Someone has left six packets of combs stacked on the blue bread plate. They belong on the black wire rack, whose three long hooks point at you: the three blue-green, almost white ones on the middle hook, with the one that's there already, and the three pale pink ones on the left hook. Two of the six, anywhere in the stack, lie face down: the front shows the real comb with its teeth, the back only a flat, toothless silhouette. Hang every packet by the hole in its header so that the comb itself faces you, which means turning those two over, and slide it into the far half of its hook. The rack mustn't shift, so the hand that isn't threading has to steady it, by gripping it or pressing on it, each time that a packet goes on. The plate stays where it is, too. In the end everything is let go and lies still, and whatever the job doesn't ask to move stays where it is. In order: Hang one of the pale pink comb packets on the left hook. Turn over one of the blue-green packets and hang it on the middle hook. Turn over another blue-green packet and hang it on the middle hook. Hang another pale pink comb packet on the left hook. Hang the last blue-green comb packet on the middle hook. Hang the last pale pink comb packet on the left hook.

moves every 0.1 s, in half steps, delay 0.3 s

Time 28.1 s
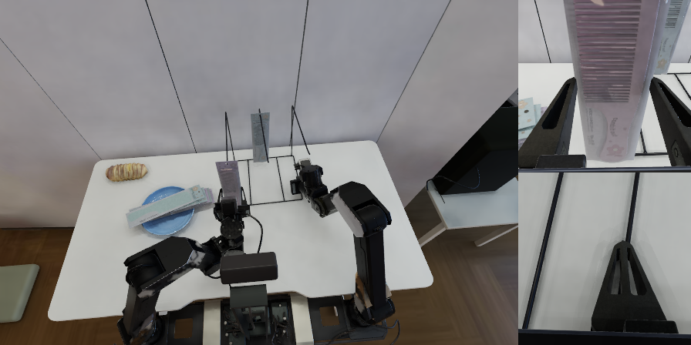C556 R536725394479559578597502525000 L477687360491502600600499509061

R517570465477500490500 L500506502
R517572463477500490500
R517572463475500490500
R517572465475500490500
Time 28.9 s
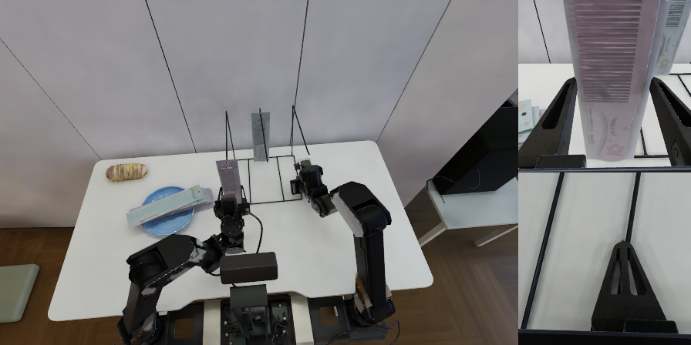C556 R536726394479559578597502525000 L477688361491502600600499509061

R517572465477500490500 L499504506
R517572463475500490500 L499506512
R517572463475500490500 L496508520
R517570465475500490500 L496508522
R517572465475500490500 L496508522
R517572463477500490500 L496506522
R515572463477500490500 L495502532
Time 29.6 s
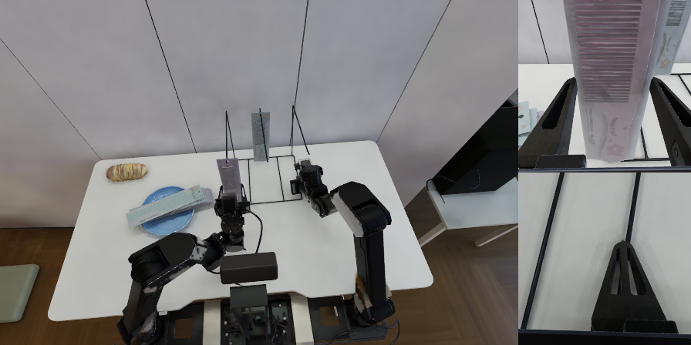C556 R536726394479559578597502525000 L477689364491502600600500509061

R517572465477500490500 L495500540
R517572465475500490500 L492500551
R517572463475500490500 L491502559
R517572463475500490500 L491504563
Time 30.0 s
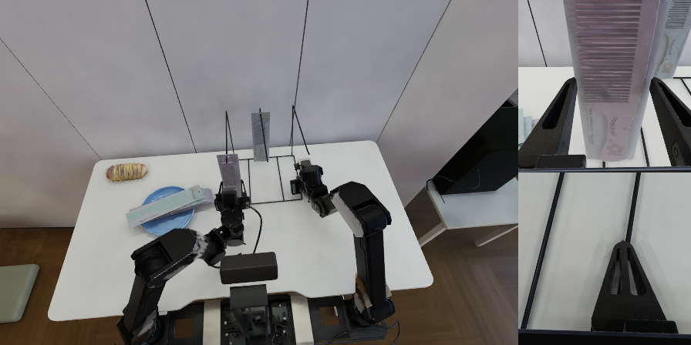C556 R536726394479559578597502525000 L477689368491502600600499509061

R517572465475500490500 L490504565
R517570465475500490500 L488504565
R515572463475500490500 L488504565
R515572463477500490500 L488504565
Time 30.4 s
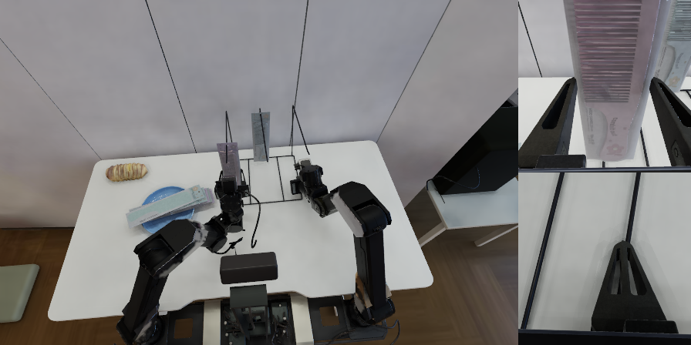C556 R536726394479559578597502525000 L476689379492501600600499508061

R517572465477500490500 L490504565
R517572465477500490500 L491504557
R517572465475500490500 L490504551
R517572463475500490500 L493504538
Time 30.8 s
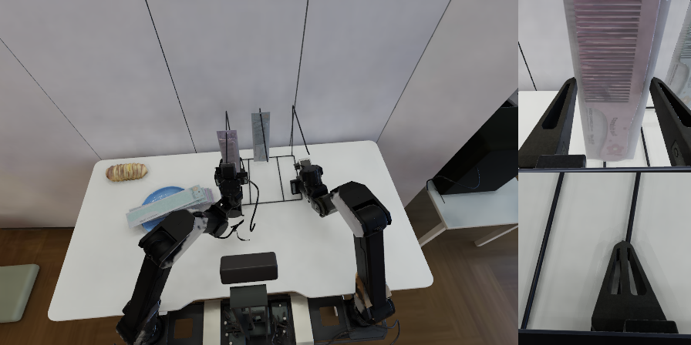C556 R536726394479559578597502525000 L475688391492502600600499508061

R517572463475500490500 L494504528
R517572465477500490500 L497504514
R517572465477500490500 L497502506
R517572463477500490500
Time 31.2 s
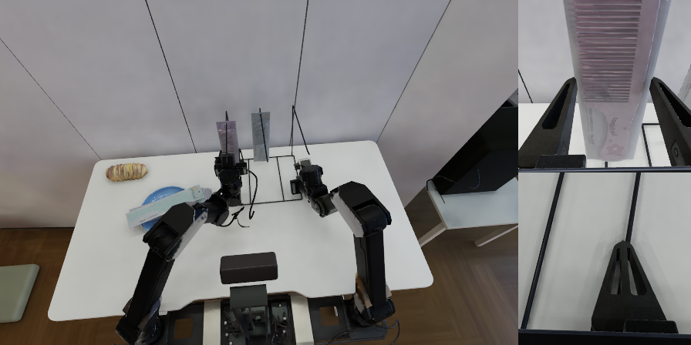C556 R536726394479559578597502525000 L474688400491502600600500509061

R517572463475500490500
R517572465475500490500
R517572465475500490500
R517572465475500490500
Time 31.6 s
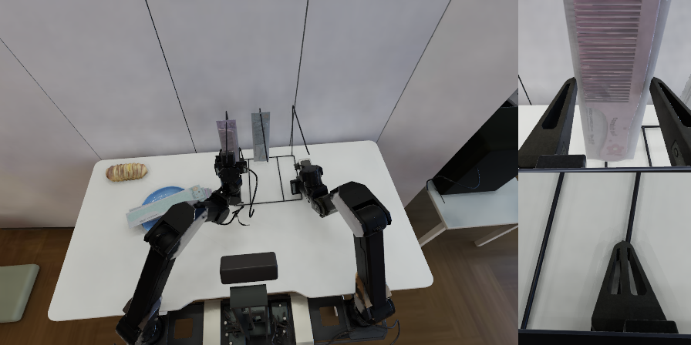C556 R536726394479559578597502525000 L474689401491502600600500509061

R515572463475500490500
R515572463477500490500
R517570465477500490500
R517572465475500490500 L500502498498500500523
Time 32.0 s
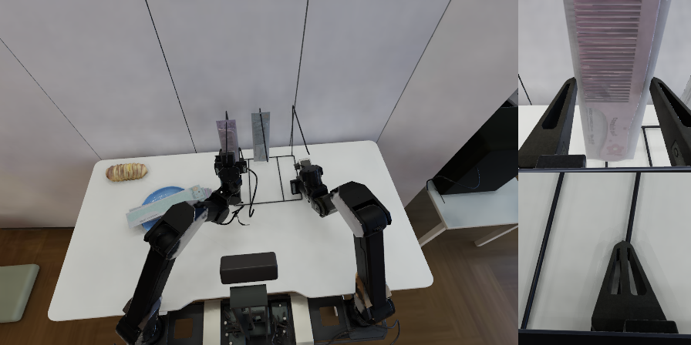C556 R536726394479559578597502525000 L473689401491502600600500509061

R517572463475500490500 L500502496498500500523
R517572463475500490500 L502502478498500500519
R517572465477500490500 L505500462
R512536483477500490500 L502500428496502506500
R508500503475500490500 L505496398493506511500
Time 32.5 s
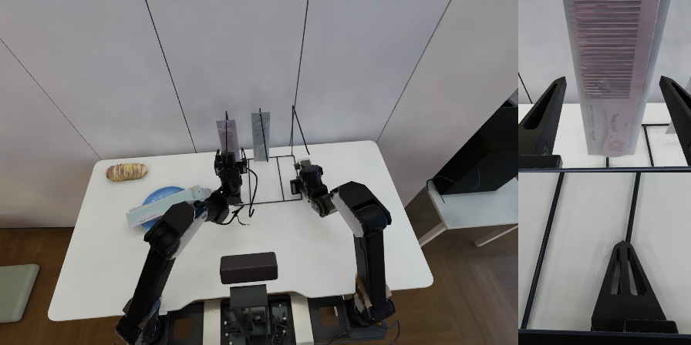C556 R536726394479559578597502525000 L473689401491503600600501509081

R506482501481500492500 L483492398484512527500
R506466499490500497500 L462486410476516540500
R505456488504492496540 L439482439470516542500
R502450482515484493540 L431480462469514539500
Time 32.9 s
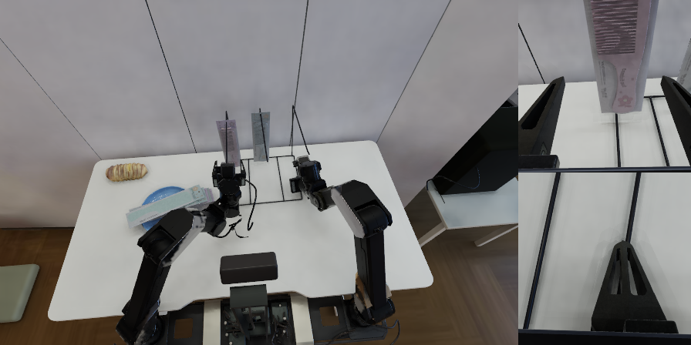C556 R536726394481567572597501525000 L472693388491508599599510508082

R495444463523470488530 L420482477467514537500
R488442449526458480510 L420486479465516535500
R477436440534452477500 L416484473463518529500
R467436437540448475500 L414482469462518525500
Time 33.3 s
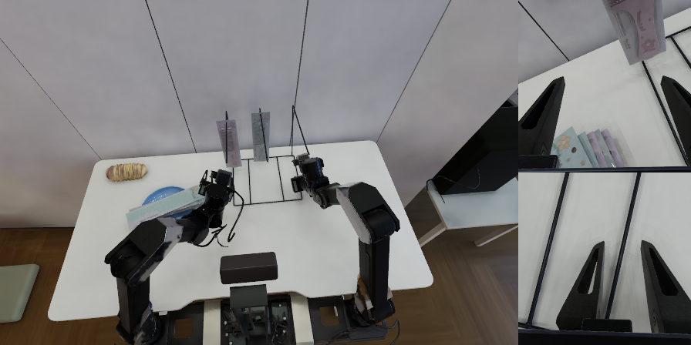C556 R537720392480567571595496530030 L464695378497527596592537492082

R459446436540446473500 L411482456458518522500
R455452440540446473500 L414484448456518520500
R450456446542448474500 L421486443454518516500
R446458447544450474500 L425488439453518512500
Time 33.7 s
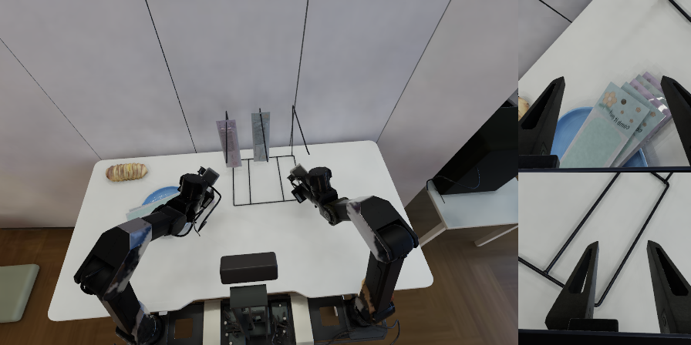C556 R532708380464553577574467558040 L448699371501559581575553460082

R440462449546452474500 L430492448451516510500
R438464449548452476500 L433498458449516510500
R434468448550452476500 L439516487447516511500
R434470448550454476500 L439538505443514513500
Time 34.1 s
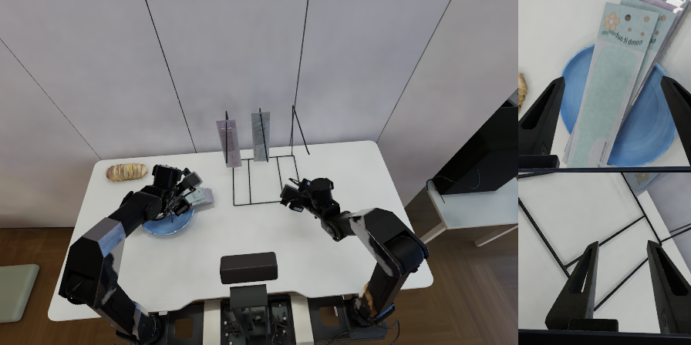C556 R521700370446539574541435564040 L433699359504584555560542432082

R432470446552454478500 L451554514447512509500
R430470446554456481500 L459560513451510504500
R431474444556458483500 L473562514464506501500
R431476440558458485500 L482562519476502502500
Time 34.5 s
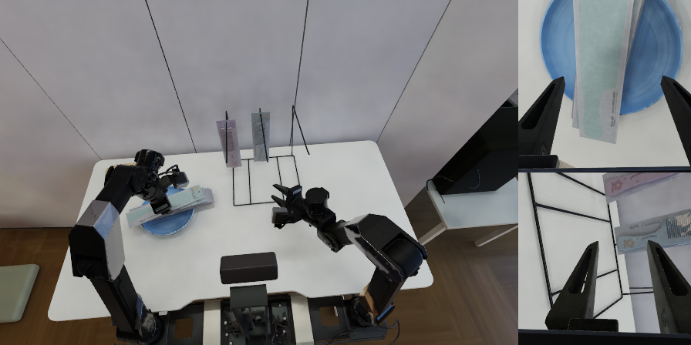C556 R510694361431527567511412547040 L423698354501596527549523416082

R429478438559462487500 L495554514486502501500
R427478438559464487500 L499542512492502499500
R425482441555466491500 L499528508
R424482449551470494500 L500520504
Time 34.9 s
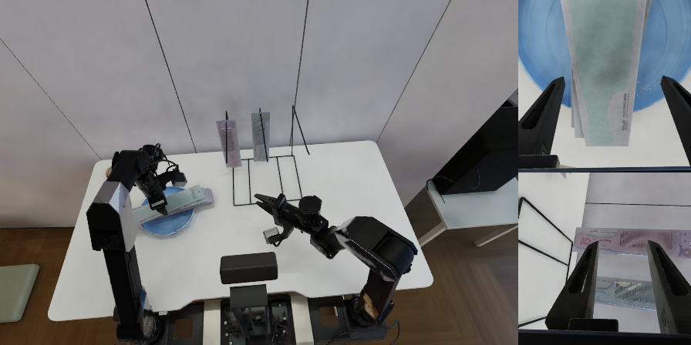C556 R497688350415513552489401507040 L417708356500600504544504410082

R430490468534480499500 L502514502
R437498481522488500500 L502510502
R456500494512494501500 L502506500
R470500499506496501500 L502504500
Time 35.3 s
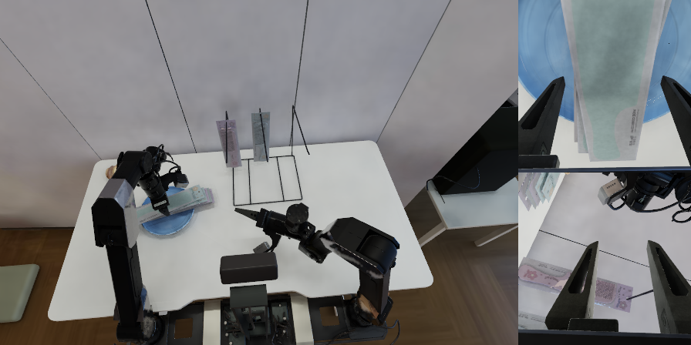C556 R481685338406502533485408463040 L417713358500600501543501410082

R486496503
R494496501
hold
hold
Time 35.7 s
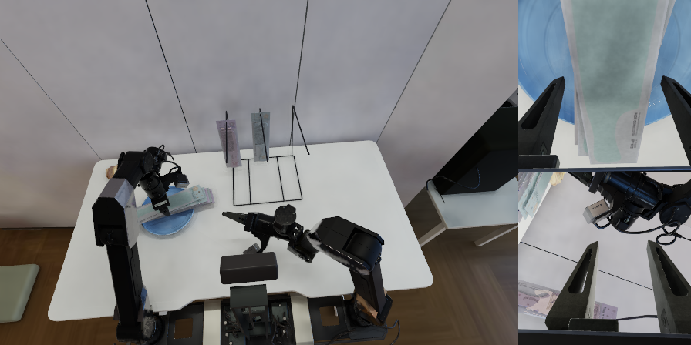C556 R474685336404500529487411455040 L417714358500600501543501410082

L500502500500500500477
L500502500500500500477
L500502498500500500460
L500500500500500500460
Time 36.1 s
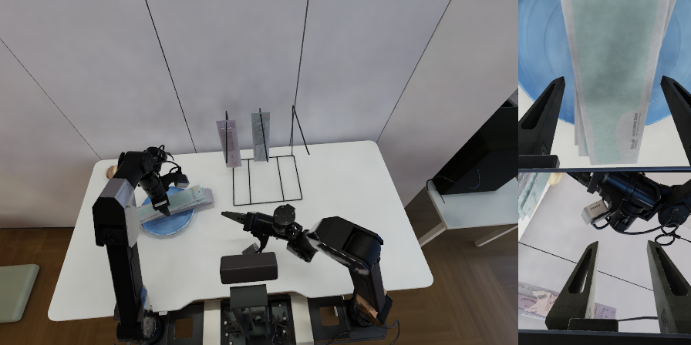C556 R473685337404500529487412455040 L417714359500600501543501410077

L500500500500500500460
L500500500500500500460
L500500500500500500460
hold
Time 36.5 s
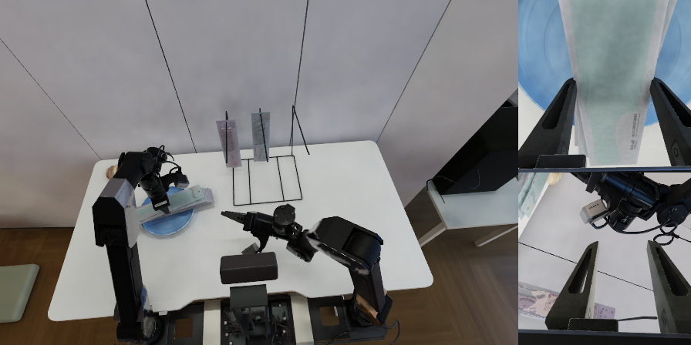C556 R473685337404499529487412455040 L417714358500600501543501410061

L504484498502492500490
L506470499506484501490
L510458499512466499490
L516450499516454497490
L522446496518446496490
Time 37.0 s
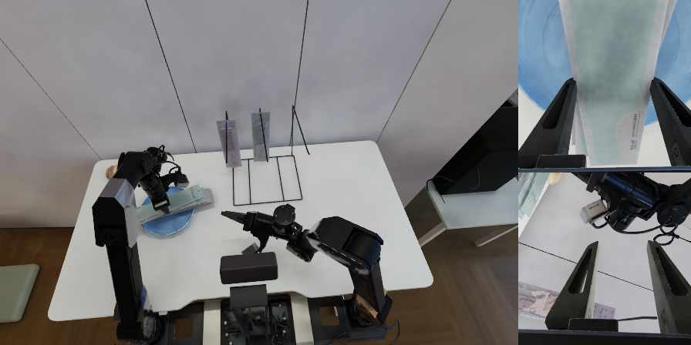C556 R473684337404499529487412455040 L417714358500600501547500412061

L525448494519440494490
L525452492517440489490
L523454492517440489490
L523458492515438487490
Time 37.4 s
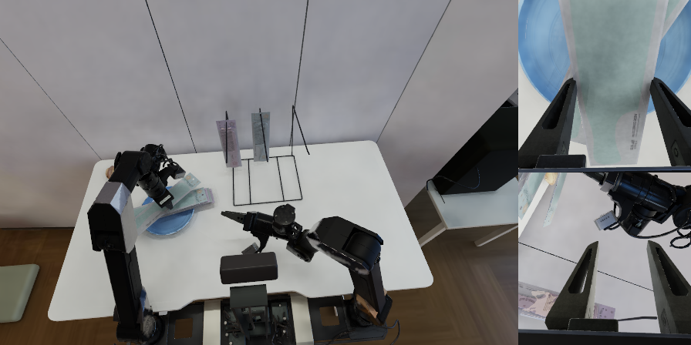C556 R473684337404499529487412455040 L419707358501600509576505435061

L523460490515440485490
L523462488515440483490
L523462486513440483490
L523462484514442481490
